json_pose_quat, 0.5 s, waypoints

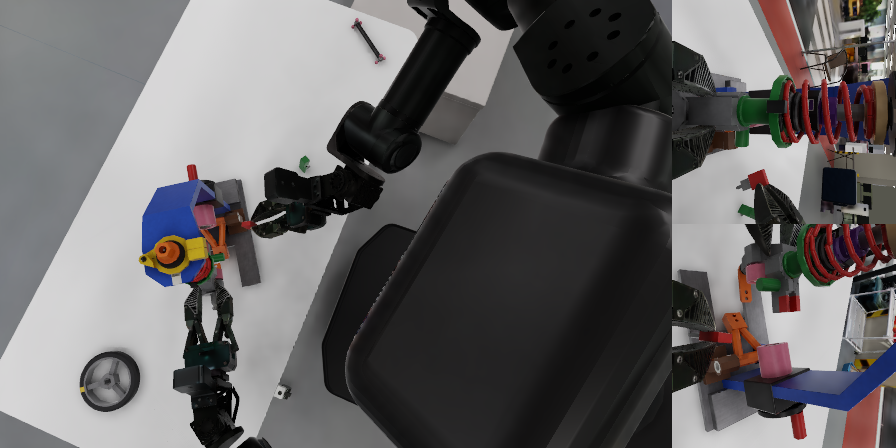R 365 -60 138, 66 39 -64, 45 -89 -9, 10. L 402 88 135, 52 -80 -30, -84 -54 -2, 26. Camera 161 16 958, 7 -16 -98, -93 -38 0
{"right": {"position": [0.365, -0.060, 0.138], "rotation": [0.136, -0.886, -0.190, -0.401], "gripper": 0.010}, "left": {"position": [0.402, 0.088, 0.135], "rotation": [0.278, 0.703, -0.393, 0.524], "gripper": 0.026}}

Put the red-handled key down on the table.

{"right": {"position": [0.330, -0.096, 0.095], "rotation": [0.035, -0.978, -0.101, -0.180], "gripper": 0.000}, "left": {"position": [0.402, 0.089, 0.135], "rotation": [0.278, 0.702, -0.393, 0.525], "gripper": 0.000}}
